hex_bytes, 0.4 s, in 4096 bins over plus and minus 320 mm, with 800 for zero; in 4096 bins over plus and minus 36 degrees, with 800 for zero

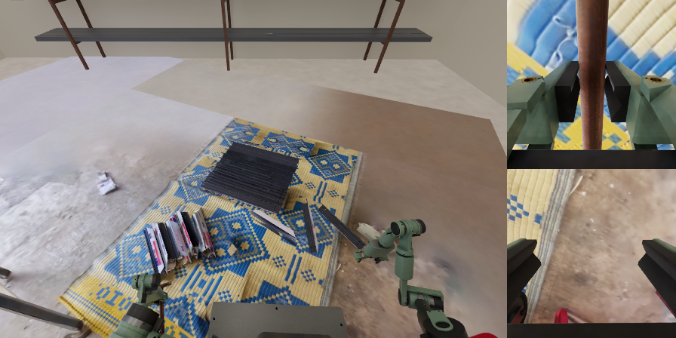R 551 1110 435, 0 100 1, 100 0 -6, 75. L -516 1361 319, 1 100 0, 95 -1 30, 20. Camera 1418, -1 72 70, 100 1 0

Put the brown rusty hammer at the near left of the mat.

8008008008008008000007FF80689A7FE7FF801FFF
